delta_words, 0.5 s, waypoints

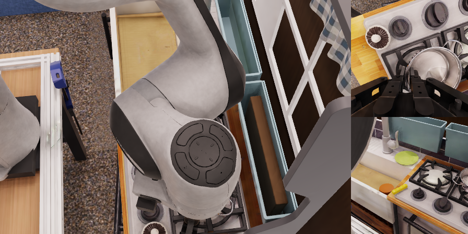R 34 739 230, 1 99 13, 24 -13 96, 7. Camera 803, 0 88 48, 100 0 0

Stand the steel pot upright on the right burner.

R right 8 down 12 near 11 tipnear 1 tipright 1 close 7
